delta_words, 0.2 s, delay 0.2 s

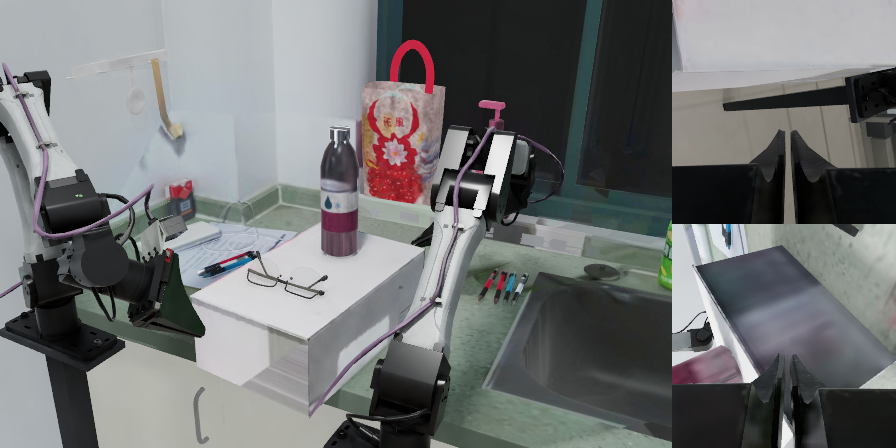R 154 499 1119, -73 56 39, 51 83 -21, 4. L -198 501 825, 80 51 33, 60 -60 -53, 4. Camera 621, 0 39 92, 100 0 0

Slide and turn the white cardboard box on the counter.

R left 9 up 1 near 3 tipnear 2 tipleft 3 open 1 L up 2 away 5 tipaway 2 ccw 1 tipright 1 close 1
